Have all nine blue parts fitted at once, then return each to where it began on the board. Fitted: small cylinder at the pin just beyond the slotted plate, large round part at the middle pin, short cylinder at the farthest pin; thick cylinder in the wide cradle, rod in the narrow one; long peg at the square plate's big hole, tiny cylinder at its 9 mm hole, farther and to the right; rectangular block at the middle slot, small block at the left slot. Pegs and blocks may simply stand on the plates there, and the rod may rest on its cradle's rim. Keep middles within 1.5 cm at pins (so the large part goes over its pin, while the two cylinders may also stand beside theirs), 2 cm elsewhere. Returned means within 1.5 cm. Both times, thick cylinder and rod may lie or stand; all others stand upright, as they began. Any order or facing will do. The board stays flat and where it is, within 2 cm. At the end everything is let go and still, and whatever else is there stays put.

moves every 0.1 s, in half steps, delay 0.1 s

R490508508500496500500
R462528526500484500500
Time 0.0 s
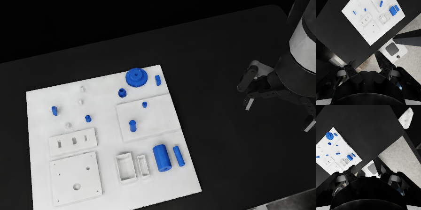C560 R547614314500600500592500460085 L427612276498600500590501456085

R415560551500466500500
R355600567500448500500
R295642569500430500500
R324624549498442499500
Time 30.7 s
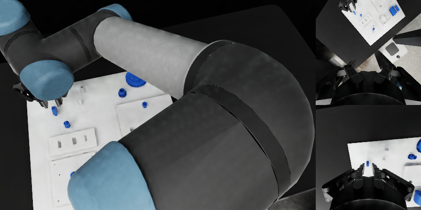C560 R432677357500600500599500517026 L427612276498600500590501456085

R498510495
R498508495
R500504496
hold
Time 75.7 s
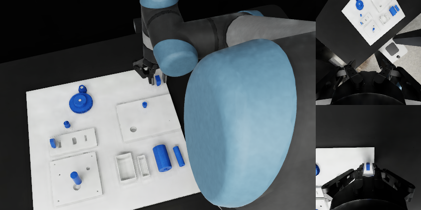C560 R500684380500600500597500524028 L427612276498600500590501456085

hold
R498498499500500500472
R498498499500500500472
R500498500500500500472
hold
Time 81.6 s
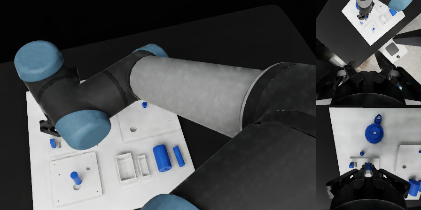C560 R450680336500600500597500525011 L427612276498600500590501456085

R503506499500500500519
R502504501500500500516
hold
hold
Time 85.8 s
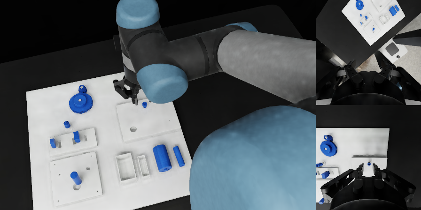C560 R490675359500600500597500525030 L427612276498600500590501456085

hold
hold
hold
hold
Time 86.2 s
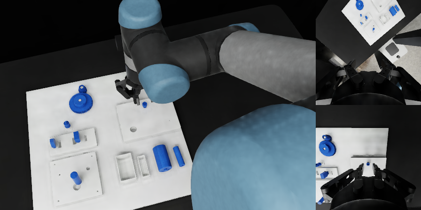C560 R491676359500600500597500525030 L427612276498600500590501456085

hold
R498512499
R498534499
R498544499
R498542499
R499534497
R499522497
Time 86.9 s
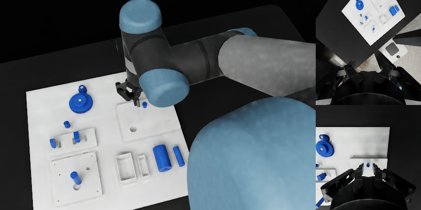C560 R491679360500600501597500525030 L427612276498600500590501456085

R499516497
R499512497
R499510497
R499508497
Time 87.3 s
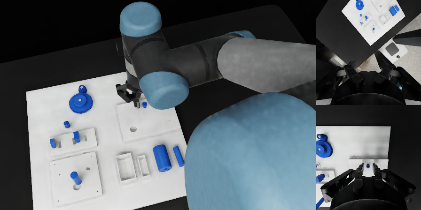C560 R491680360500600501597500525030 L427612276498600500590501456085

R499506497
hold
hold
hold
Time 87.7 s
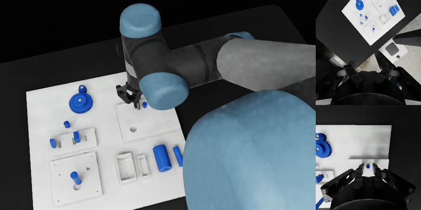C560 R491681359500600500597500525030 L427612276498600500590501456085

hold
hold
R500498500500500500470
R500498500500500500470
R500498500500500500470
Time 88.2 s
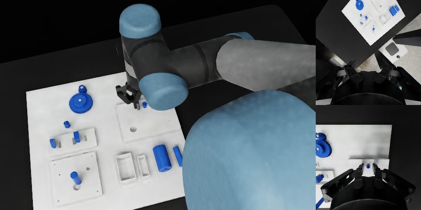C560 R491682359500600500597500525030 L427612276498600500590501456085

hold
R500498500500500500478
R500498500500500500489
R500498500500500500488
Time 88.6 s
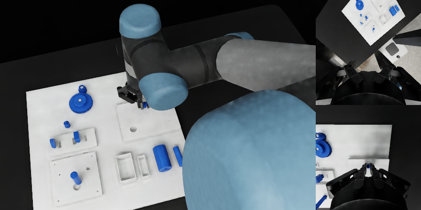C560 R491681359500600500597500525012 L427612276498600500590501456085

R500498500500500500488
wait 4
R499486502
R499474502
R499464502
R500456500
R500452500
R499450502
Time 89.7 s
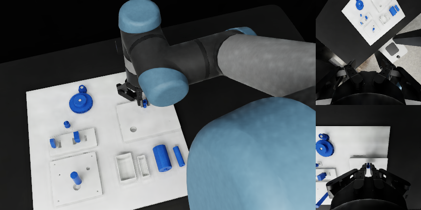C560 R491678359500600500597500525012 L427612276498600500590501456085

R499456502
R499468502
R499478502
R499488502
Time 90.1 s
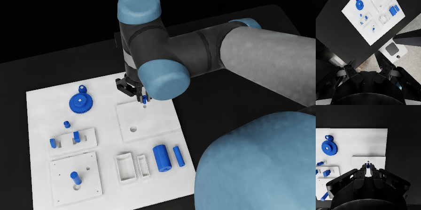C560 R491673359500600499597500525012 L427612276498600500590501456085

R499494502
R499496502
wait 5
R476504480
R421514428
R356526354
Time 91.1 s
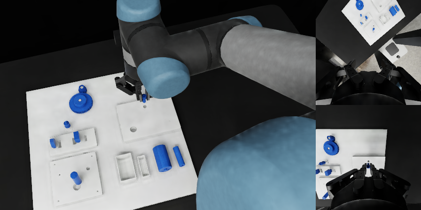C560 R490672359500600500597500525012 L427612276498600500590501456085

R307536284
R336532310
R345534292
R381528322
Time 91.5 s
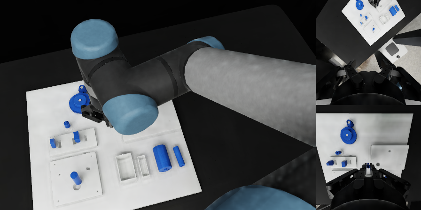C560 R471675339500600500597500525012 L427612276498600500590501456085

R418522368
R450514413
R474510451
R489506475
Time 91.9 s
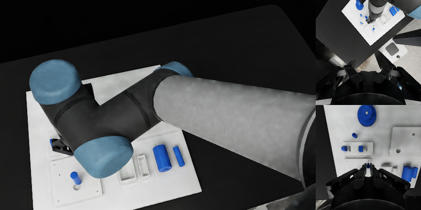C560 R459677322500600500597500525012 L427612276498600500590501456085

R497504488
R501504494
R502502496
hold
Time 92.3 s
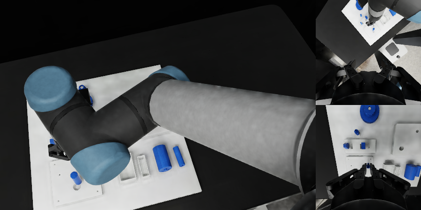C560 R458678320500600500597500525012 L427612276498600500590501456085

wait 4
R499504502
R499510502
R499510502
R500512500
R500512500
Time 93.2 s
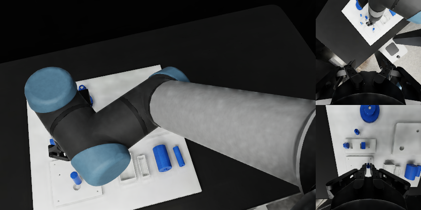C560 R458678320500600500597500525012 L427612276498600500590501456085

R501510498
R501510498498500499532
R501508498498500499532
R501508498498500499532
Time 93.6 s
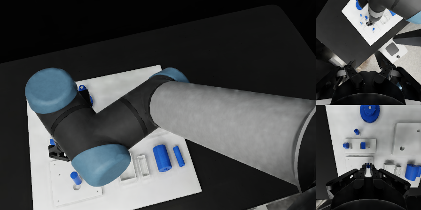C560 R458678320500600500597500525012 L427612276498600500590501456085

R502506501500500500532
R502504501500500500528
R502500501500500500513
hold
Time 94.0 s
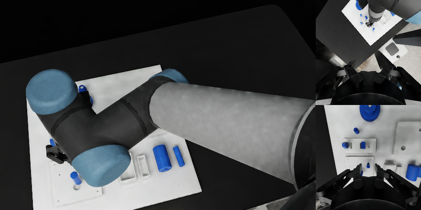C560 R458679320500600500597500525044 L427612276498600500590501456085

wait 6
R497486501
R497474501
R497462501
R497454501
R497456501
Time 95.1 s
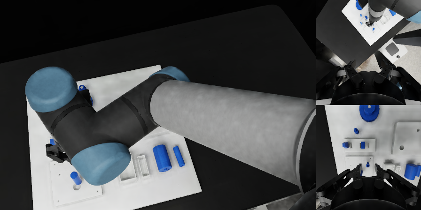C560 R458677320500600499597500525044 L427612276498600500590501456085

R497466501
R497478501
R497486501
R497492501
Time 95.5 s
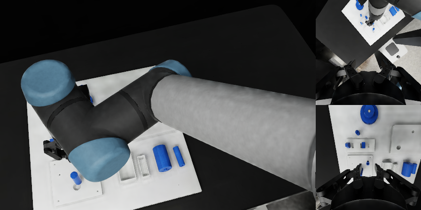C560 R458673319500600499597500525044 L427612276498600500590501456085

R497494501
R497494503
R497496501
R497496501
hold
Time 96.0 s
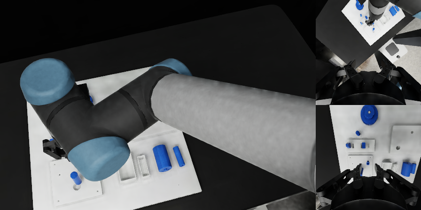C560 R458673320500600500597500525044 L427612276498600500590501456085

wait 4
R528502506
R596502522
R684506531
R755512529500498500500
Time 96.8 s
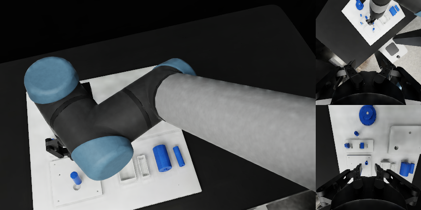C560 R462672321500600500597500525044 L427612276498600500590501456085

R720512520
R724516502
R680516490
R630514489
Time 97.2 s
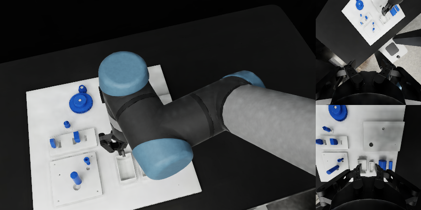C560 R489673324500600500597500526044 L427612276498600500590501456085

R584510490
R547506493
R524504496
R512504499
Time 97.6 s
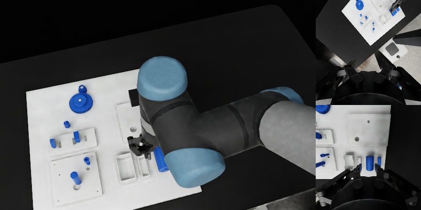C560 R501674322500600500596500526044 L427612276498600500590501456085

R507502499
R504502500
hold
hold
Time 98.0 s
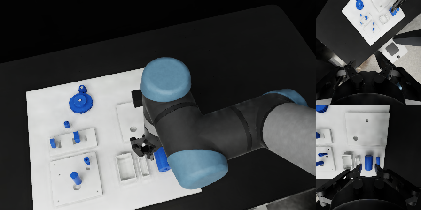C560 R502675322500600500596500526044 L427612276498600500590501456085

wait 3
R499516502
R499544502
R500560500
R501554498
R501540498
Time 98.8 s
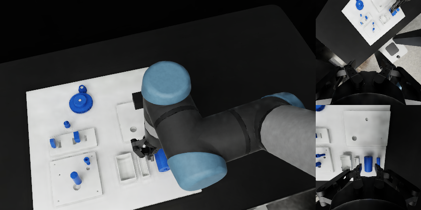C560 R502678323500600500597500526044 L427612276498600500590501456085

R502524496
R501514498
R501510498
R501506498
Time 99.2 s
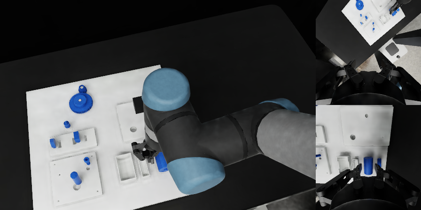C560 R502681323500600500596500526044 L427612276498600500590501456085

R501506498
hold
hold
hold
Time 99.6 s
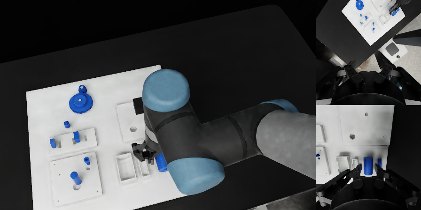C560 R502682322500600500596500526044 L427612276498600500590501456085

hold
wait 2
R500498500500500500460
R500498500500500500460
R500498500500500500460
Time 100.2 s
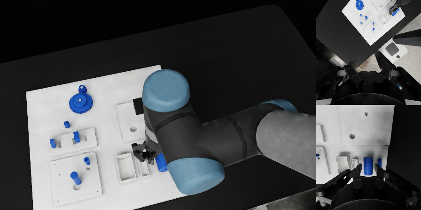C560 R503682322500600500596500526044 L427612276498600500590501456085

hold
R500498500500500500464
R500498500500500500469
R500498500500500500469
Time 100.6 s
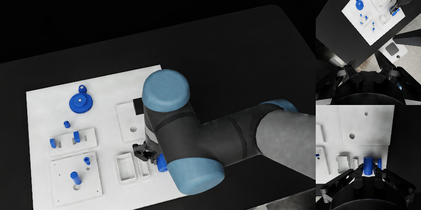C560 R503682322500600499596500526031 L427612276498600500590501456085

R499498502500500500469
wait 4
R500488500
R500476500
R500472500
R500476500
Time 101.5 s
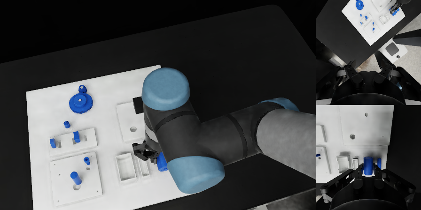C560 R503681322500600499596500526031 L427612276498600500590501456085

R500484500
R500490500
R500496500
hold
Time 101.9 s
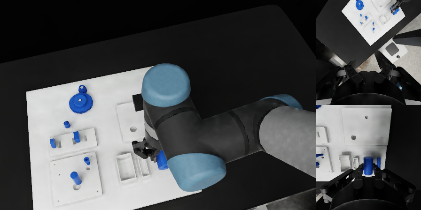C560 R503679322500600499596500526031 L427612276498600500590501456085

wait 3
R487498499
R455490493492500498490
R413480484484500497490
R377470470474502495490
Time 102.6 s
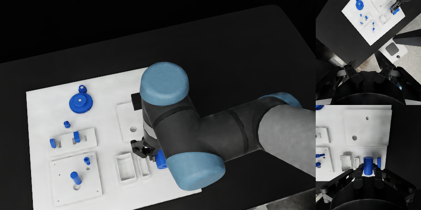C560 R501678322500600499597500526031 L427612276498600500590501456085

R361464458470502493490
R376468458473502492490
R410476465481500493490
R444486474489500495490
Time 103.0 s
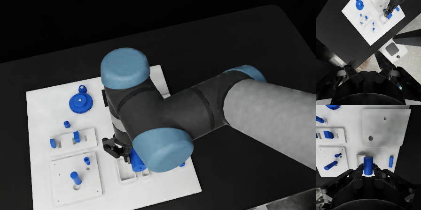C560 R486674319502599488597501525031 L427612276498600500590501456085

R470494484493500497490
R484500491
R492504494
R494504495
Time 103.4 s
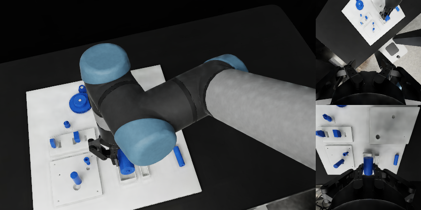C560 R481672317504599485597500525031 L427612276498600500590501456085

R495504496
R497504497
hold
hold
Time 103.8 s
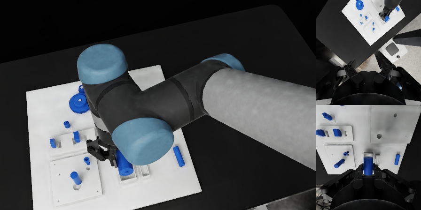C560 R481672317504599484597500525031 L427612276498600500590501456085

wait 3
R502510501
R502520501
R502526501
R502528501
